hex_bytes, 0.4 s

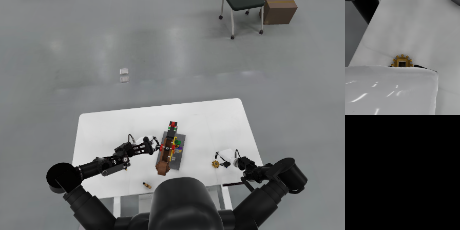R 252 1174 347, -45 86 -24, -47 0 88, 36, tips -59 129 186, -67 182 196, -55 135 143, -77 133 138, -98 136 136. L -102 1014 381, 63 76 -17, 21 5 98, 19, tips 24 137 190, 30 175 202, 30 137 150, 52 135 148, 72 138 148. Camera 1229, -2 87 50, 100 2 0

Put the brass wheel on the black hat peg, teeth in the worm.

7C78008B38008008009E8800800800800800800800800800800800800800800800800800800800800800FFF800800800800800800800800800800800800800800800
